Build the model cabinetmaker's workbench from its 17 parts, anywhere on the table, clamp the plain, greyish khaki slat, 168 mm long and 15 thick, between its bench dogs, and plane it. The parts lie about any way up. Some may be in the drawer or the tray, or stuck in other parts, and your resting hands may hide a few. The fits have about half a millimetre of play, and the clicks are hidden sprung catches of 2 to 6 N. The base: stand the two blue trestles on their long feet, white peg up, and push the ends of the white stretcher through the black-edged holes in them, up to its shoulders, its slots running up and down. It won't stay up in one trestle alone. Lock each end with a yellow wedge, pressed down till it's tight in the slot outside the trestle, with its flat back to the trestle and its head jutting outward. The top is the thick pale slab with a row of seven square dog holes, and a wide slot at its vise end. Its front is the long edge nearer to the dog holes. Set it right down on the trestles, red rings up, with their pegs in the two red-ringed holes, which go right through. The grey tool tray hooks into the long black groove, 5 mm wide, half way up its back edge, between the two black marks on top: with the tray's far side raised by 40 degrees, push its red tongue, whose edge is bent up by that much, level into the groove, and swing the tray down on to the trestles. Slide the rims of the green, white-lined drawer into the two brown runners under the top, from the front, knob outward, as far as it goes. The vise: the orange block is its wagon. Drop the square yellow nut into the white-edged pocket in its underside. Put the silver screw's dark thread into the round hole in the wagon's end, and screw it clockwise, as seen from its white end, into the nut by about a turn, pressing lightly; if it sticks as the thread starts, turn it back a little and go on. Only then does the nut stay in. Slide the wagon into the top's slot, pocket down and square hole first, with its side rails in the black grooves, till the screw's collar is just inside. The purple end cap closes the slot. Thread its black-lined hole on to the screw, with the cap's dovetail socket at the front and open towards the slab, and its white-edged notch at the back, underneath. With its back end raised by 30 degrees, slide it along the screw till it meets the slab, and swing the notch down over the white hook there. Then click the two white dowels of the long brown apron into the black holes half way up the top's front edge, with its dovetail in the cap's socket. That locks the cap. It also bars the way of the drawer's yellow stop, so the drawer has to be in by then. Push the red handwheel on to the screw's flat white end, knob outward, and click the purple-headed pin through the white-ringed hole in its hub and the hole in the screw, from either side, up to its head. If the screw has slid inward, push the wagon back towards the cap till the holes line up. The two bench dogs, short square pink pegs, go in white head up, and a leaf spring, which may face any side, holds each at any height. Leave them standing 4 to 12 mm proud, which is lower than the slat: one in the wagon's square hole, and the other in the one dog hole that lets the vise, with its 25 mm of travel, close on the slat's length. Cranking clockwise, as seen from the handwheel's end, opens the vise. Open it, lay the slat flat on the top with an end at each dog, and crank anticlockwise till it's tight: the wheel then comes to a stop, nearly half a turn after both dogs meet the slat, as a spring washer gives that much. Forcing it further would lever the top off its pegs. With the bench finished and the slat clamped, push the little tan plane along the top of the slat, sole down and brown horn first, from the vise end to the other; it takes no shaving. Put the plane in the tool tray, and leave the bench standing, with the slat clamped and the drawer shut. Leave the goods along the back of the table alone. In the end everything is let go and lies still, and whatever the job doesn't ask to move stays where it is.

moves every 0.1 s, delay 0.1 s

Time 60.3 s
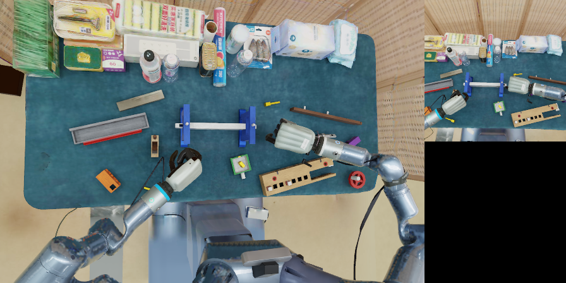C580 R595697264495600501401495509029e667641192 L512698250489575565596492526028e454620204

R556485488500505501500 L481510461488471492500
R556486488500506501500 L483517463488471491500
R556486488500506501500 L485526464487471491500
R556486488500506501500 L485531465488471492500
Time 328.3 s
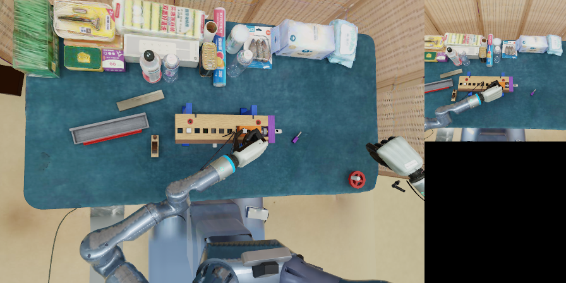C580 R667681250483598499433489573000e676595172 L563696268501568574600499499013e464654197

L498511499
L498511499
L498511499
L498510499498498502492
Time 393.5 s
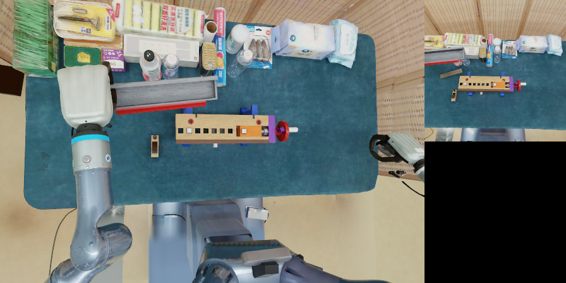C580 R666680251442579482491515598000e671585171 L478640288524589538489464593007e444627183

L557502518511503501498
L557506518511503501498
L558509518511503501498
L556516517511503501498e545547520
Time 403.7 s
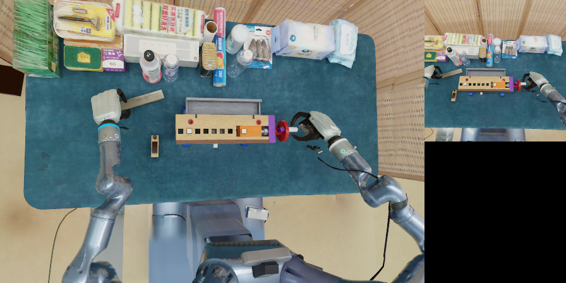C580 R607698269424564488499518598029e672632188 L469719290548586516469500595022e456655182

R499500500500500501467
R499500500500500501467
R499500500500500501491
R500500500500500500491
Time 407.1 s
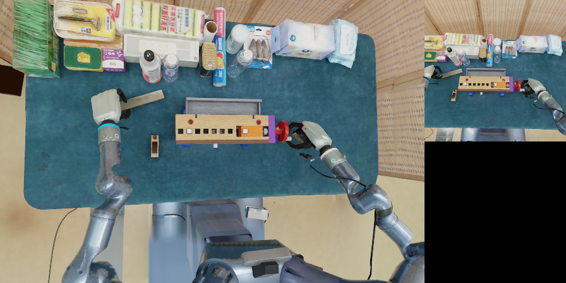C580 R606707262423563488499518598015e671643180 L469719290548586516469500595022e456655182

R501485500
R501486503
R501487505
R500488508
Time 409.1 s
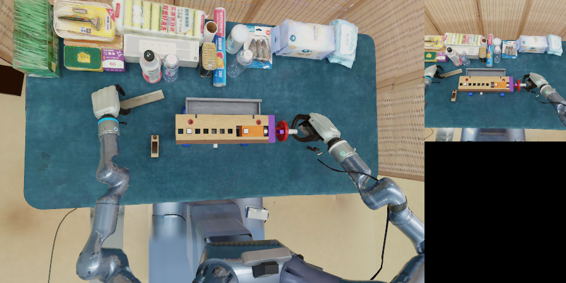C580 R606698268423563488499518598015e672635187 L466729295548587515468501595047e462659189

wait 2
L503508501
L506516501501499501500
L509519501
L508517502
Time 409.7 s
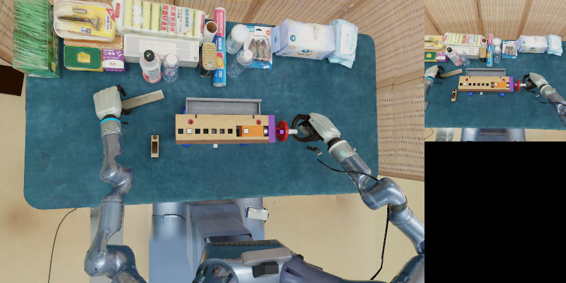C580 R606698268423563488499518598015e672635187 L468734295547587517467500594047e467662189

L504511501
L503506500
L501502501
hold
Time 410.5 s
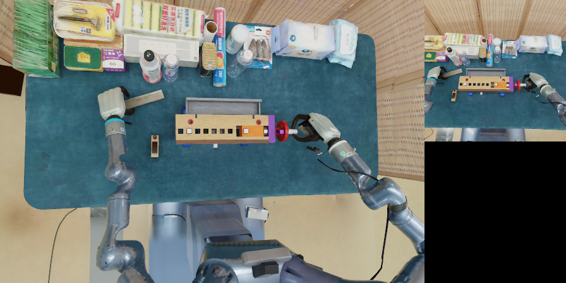C580 R606698268423563488499518598015e672635187 L469737296547587517467499595033e471665190

L500500500500500500473
L500500500500500500473
L500500500500500500473
hold
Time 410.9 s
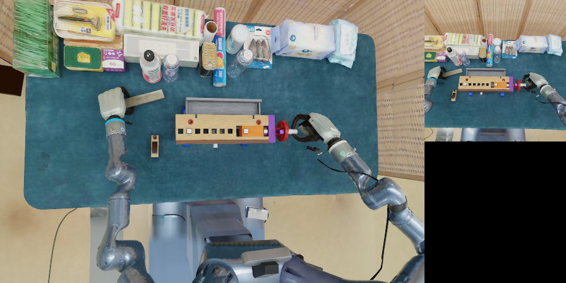C580 R606698268423563488499518598015e672635187 L469737296547587517467499595032e470664190

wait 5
L500489500
L500478500
L498462500
L497453498
L496446498499500500490
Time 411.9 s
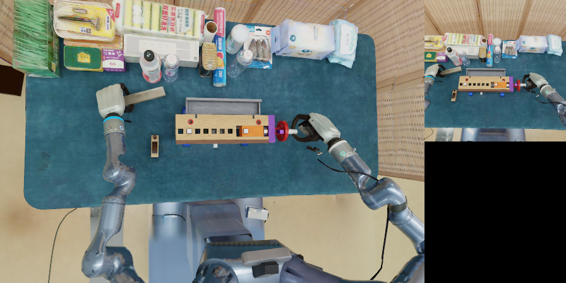C580 R606698268423563488499518598015e672635187 L470722297547587517468498595032e461657189

L496445497
L501443496499501500490
L506444495499502500490
L521452489499504500490e489478499
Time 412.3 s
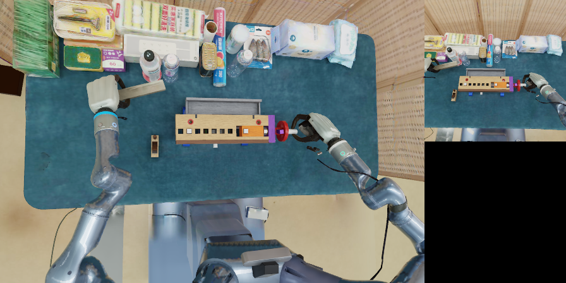C580 R606698268423563488499518598015e672635187 L471698296548587515470499596032e451644189

L532459483499505500490e494488498
L544472478499505499490
L546481477500506500490
L551490476500507500490
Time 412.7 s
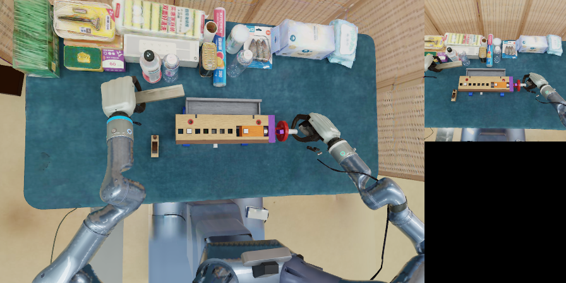C580 R606698268423563488499518598015e672635187 L489684288549587511479500598032e450639190

L552495475500507500490
L553500475499507500490
L552501475500506501490e521522515
L553502475500507501490e526525516
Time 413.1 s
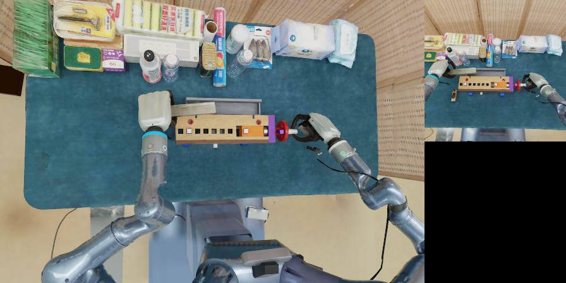C580 R606698268423563488499518598015e672635187 L508683279550587506488500599032e453642194

L554502475500507500490
L546508479500506500490
L539514481500505500490
L520520490
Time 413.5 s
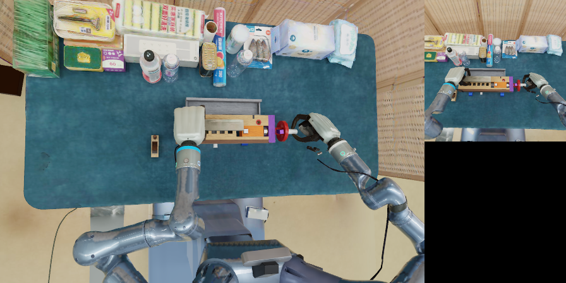C580 R606698268423563488499518598015e672635187 L531686269550587501498500600032e464652199

L507523497
L498515500e502513489
L500505499e502507494
hold
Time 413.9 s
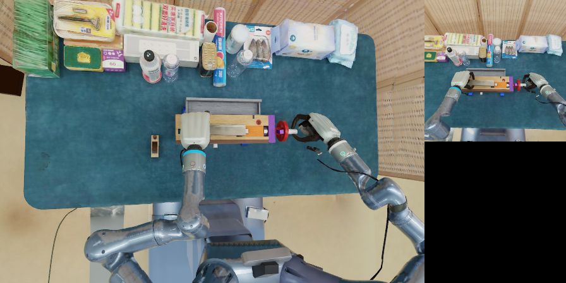C580 R606698268423563488499518598015e672635187 L532692268550587501499500600032e466657197

hold
hold
L500505499502499499490
L500510498504497499490
L500509497503498499490
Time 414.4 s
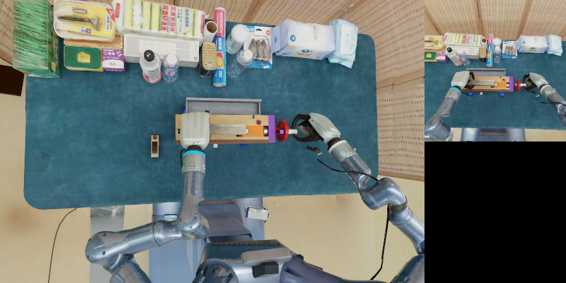C580 R606698268423563488499518598015e672635187 L532694268550586505496497600032e467658195

L500503499
hold
hold
hold
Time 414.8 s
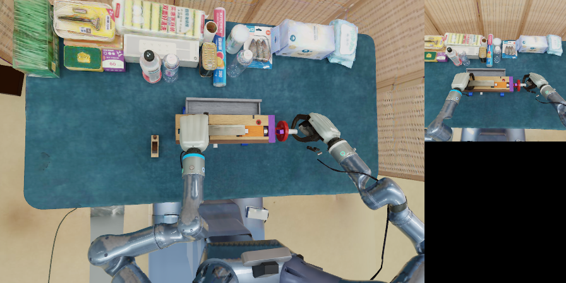C580 R606698268423563488499518598015e672635187 L532695268551586506496495600032e467660193

hold
L501503499
L501505499
L500505500499500501490
L500505500
L500506499
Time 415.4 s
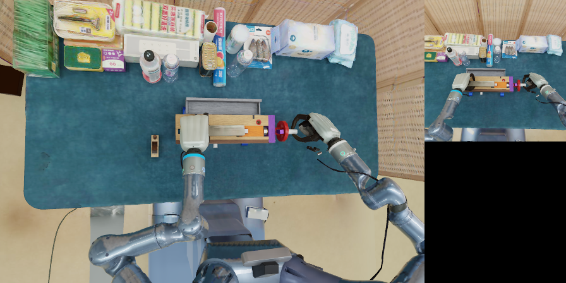C580 R606698268423563488499518598015e672635187 L532696268550586505496496600032e467661192

L500506499
L500503500
hold
hold
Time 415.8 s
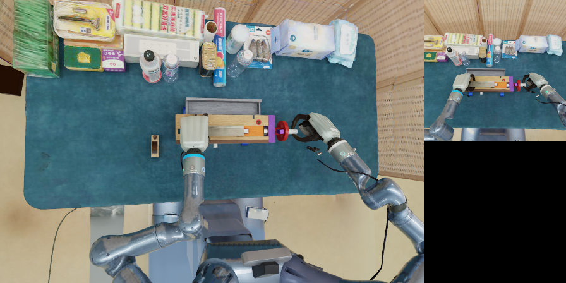C580 R606698268423563488499518598015e672635187 L532698267550586505496496600032e468661192

hold
L500500500500500500522
L500500500500500500522
L500500500500500500517
L500500500500500500506
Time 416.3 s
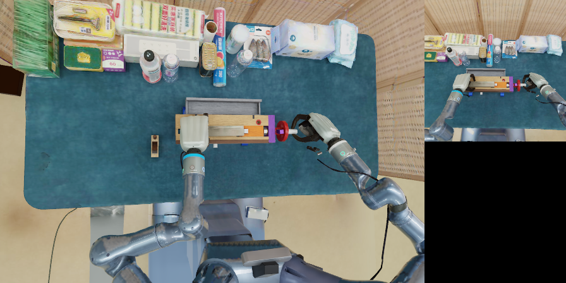C580 R606698268423563488499518598015e672635187 L532698267550586505496496600040e468661192

hold
hold
L503489500
L506478499
L505483500
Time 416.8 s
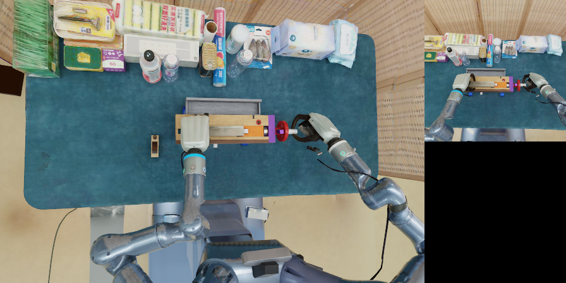C580 R606698268423563488499518598015e672635187 L534693267551586505496496600041e468661194

L500496500
L498501500
hold
hold
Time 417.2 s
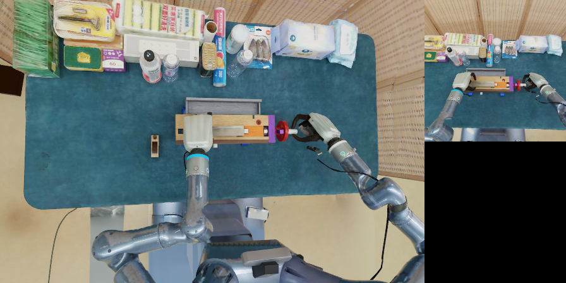C580 R606698268423563488499518598015e672635187 L534692267551586505496496600041e469660196

L507494502502507503460
L515488503504513506460
L525490506507522508481
L529497508509528510500
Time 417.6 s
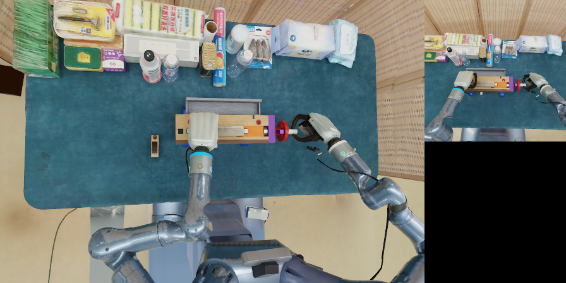C580 R606698268423563488499518598015e672635187 L539689269544590502515491598000e467655199

L531500507509530510500
L532500507509530510500e494477514
L532501507510530510500e499476517
L532501506509530510500
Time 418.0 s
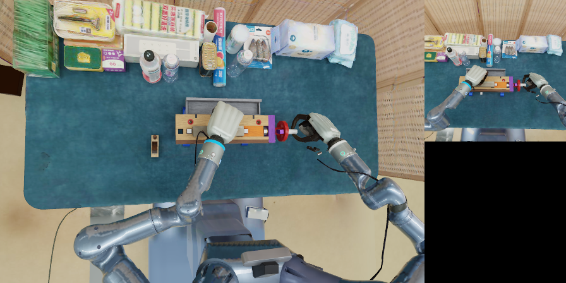C580 R606698268423563488499518598015e672635187 L551690273528596499556484581000e464644206

L532501506509530511500
L532501506509530510500
L531503505509530510500
L530503505509529510500
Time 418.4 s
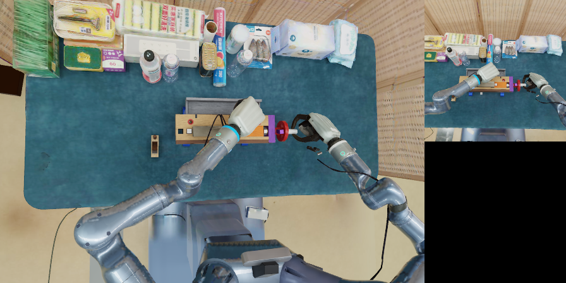C580 R606698268423563488499518598015e672635187 L563692277512599504587488548000e470629216

L525506503507524508500
L519510502505519506500
L510519499503510503500
L505525497501504501500
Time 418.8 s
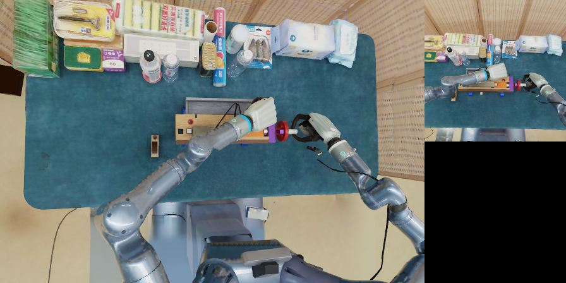C580 R606698268423563488499518598015e672635187 L571696279504599511597493523000e480623223

L501520497
L500509499
L500503499
L501502499
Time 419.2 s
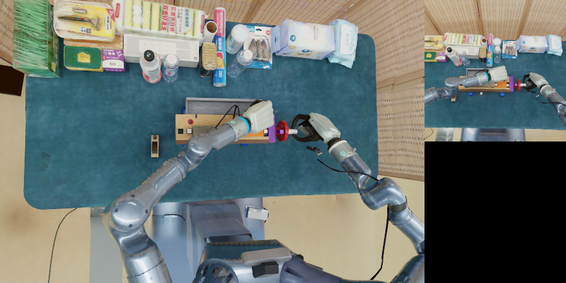C580 R606698268423563488499518598015e672635187 L571701279504599510597494523000e481627223

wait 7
L500502498
L499503498
L498505498
L499504498
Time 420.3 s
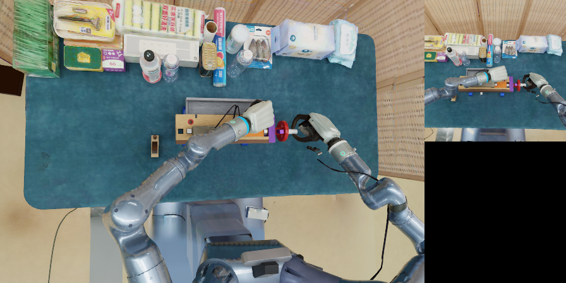C580 R606698268423563488499518598015e672635187 L571701279505599510597493523000e481628223

L498505498
L498505498
L498506497
L498506497
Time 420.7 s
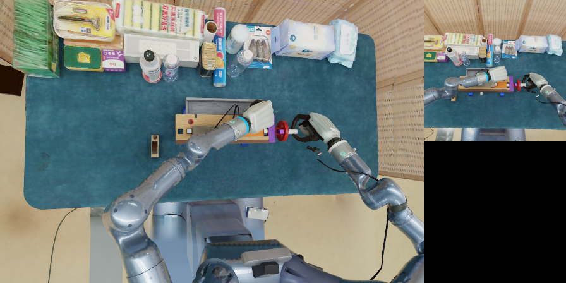C580 R606698268423563488499518598015e672635187 L571701279505599510597493522000e481628223

L497506497
L497507497
L497507497
L497507497
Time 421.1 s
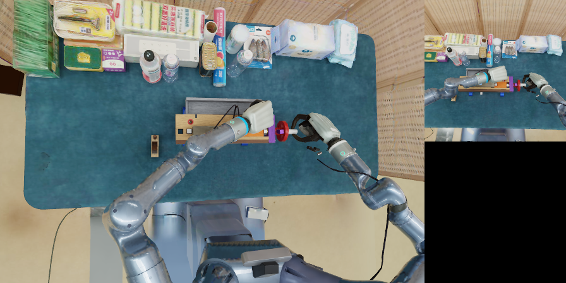C580 R606698268423563488499518598015e672635186 L571701279506599510597492522000e481628223

L497507497
L497507497
L497507497
R500501498 L497507497
R500502495 L497507497
R500503493 L497507497
R499503492 L497507497
R499504493 L497507497
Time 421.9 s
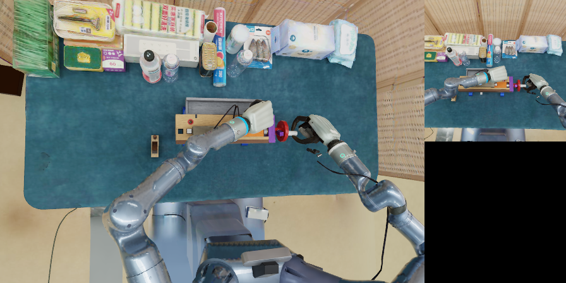C580 R607698266423563488499517598015e673636185 L571701279506599510597492522000e481628223

R500505494 L497507497
R500506494 L497507497
R500506494 L497507497
R500506495 L497507497
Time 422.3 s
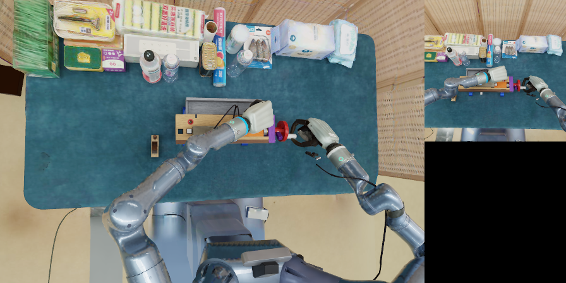C580 R607700263423563488499518598015e673638183 L571701279506599510597492522000e481628223

R499507497 L497507497
R499507497 L497507497
R500507497 L497507497
R500507499 L497507497
